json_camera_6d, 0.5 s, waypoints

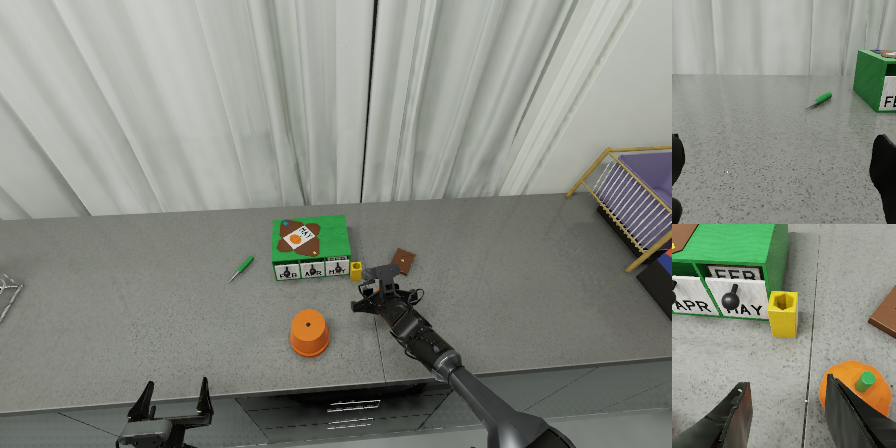R 94 161 826, -23 -17 96, 97 -14 21, 38. L -332 337 705, -9 -75 66, 99 -2 10, 100. Camera 854, 0 -66 -75
{"right": {"position": [0.094, 0.161, 0.826], "rotation": [-0.099, -0.976, -0.193, 0.968, -0.139, 0.207], "gripper": 0.038}, "left": {"position": [-0.332, 0.337, 0.705], "rotation": [0.063, -0.661, -0.747, 0.994, -0.023, 0.104], "gripper": 0.100}}

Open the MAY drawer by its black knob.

{"right": {"position": [0.025, 0.136, 0.894], "rotation": [-0.144, -0.977, -0.155, 0.973, -0.169, 0.160], "gripper": 0.038}, "left": {"position": [-0.332, 0.337, 0.705], "rotation": [0.063, -0.662, -0.747, 0.994, -0.023, 0.104], "gripper": 0.100}}
